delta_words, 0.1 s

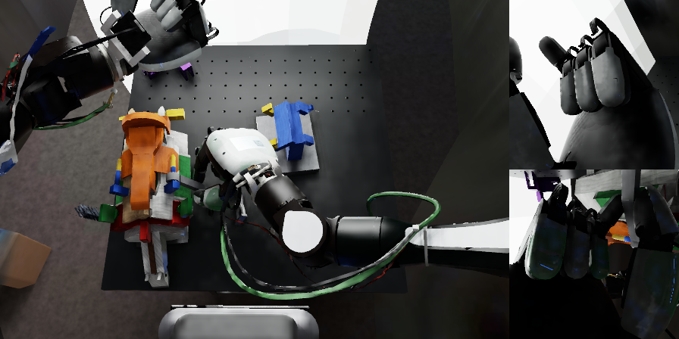R -107 624 234, -90 43 -9, 9 -3 -100, 11, tips 40 89 66, 43 56 73, 23 76 1, 39 72 -12, 53 71 -25. L -113 352 443, 4 -56 83, 77 54 33, 21, tips 33 -96 75, 36 -53 81, 15 -76 10, 30 -76 -4, 44 -76 -15. Camera 700, -2 92 39, 100 3 0

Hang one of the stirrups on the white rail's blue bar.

R close 11t500500500i500500500 L right 0 open 6t500500500i500500500
